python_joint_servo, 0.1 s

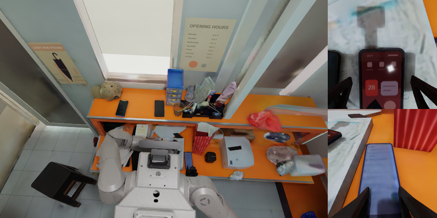R joints 39 -40 25 103 -28 18 -27, 271 -264 22, 90 4 -42, 4 -100 -1, 44. L joints 58 21 -112 -98 115 10 -59, 388 -97 60, 30 -14 -94, -40 -92 0, 89. Camera -102 -21 1536, 54 1 -84, 5 -100 2
right.servo_j([0.686, -0.702, 0.441, 1.801, -0.495, 0.309, -0.472])
right.gripper.move(0.044)
left.servo_j([1.019, 0.360, -1.947, -1.713, 2.014, 0.181, -1.035])
left.gripper.move(0.089)

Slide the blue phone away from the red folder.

right.servo_j([0.708, -0.721, 0.431, 1.834, -0.510, 0.274, -0.491])
right.gripper.move(0.045)
left.gripper.move(0.090)
